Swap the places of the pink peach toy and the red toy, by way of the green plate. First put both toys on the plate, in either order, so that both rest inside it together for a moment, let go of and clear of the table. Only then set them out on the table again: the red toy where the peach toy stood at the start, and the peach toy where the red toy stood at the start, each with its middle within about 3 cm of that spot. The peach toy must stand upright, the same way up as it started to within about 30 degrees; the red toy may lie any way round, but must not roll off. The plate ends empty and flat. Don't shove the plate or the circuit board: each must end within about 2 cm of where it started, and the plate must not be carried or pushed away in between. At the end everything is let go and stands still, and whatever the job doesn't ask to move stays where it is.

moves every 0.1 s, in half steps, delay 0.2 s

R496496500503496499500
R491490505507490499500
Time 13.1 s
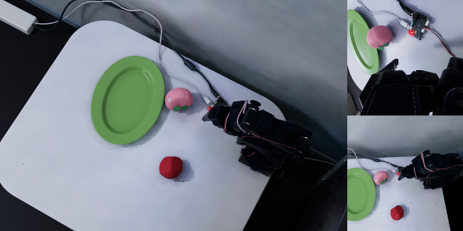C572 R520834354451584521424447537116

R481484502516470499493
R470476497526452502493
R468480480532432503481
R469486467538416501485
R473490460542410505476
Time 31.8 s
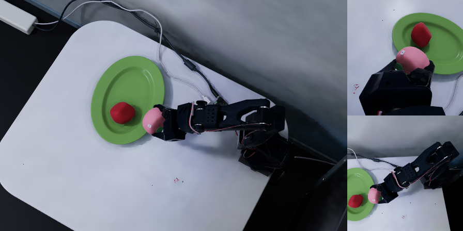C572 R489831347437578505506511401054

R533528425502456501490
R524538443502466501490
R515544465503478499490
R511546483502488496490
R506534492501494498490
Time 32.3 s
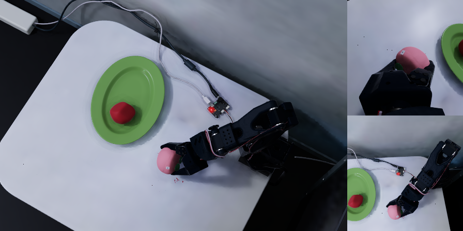C572 R497837327438576482543514411054

R504524497
R504514497501498498514
R507510499
R509506495503494495520
R509502491502492496511
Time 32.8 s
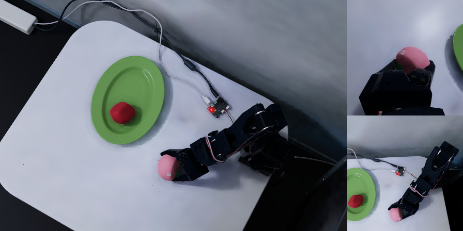C572 R497842325438575479547514413059

R508502493501494498506
R504502497
hold
hold
hold
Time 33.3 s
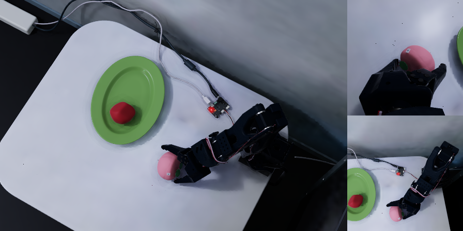C572 R499843324439576478549514414075

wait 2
R502486501
R502470501
R496444500498502504500
R495428502
R475410510497510505500
R463406517497518505500
R439424537494532504500
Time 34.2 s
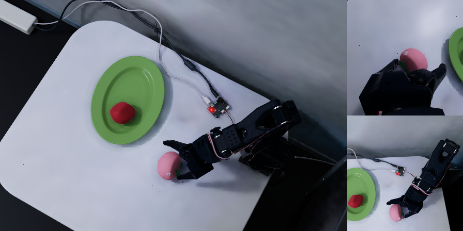C572 R499832325442579480549514414075

R422446553492544498500
R423474576488554496500
R425492593485560499500
R442522601485558499500
R455542600487554500500
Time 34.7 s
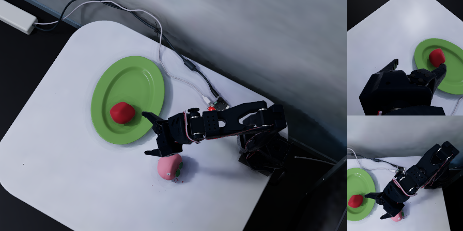C572 R482816338436576496517509402075

R471556573491536500500
R482562545496520500500
R491548522497510501500
R499538511498506499500
R497516505
